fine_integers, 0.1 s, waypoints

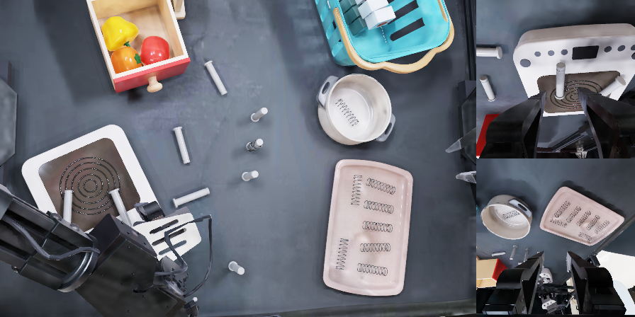R -71 -239 175, -14 45 -88, -96 -29 0, 32. L -135 217 71, 34 13 -93, -38 92 -1, 34. Camera -120 202 715, 10 -22 -97, -3 -97 22
-7127,-23918,17533,-22514,16669,5611,3192,-13502,21721,7094,-5445,27221,936,3365

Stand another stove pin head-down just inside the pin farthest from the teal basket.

-7146,-23919,17549,-22532,16652,5581,3184,-13497,21921,4494,-5278,27245,919,3378
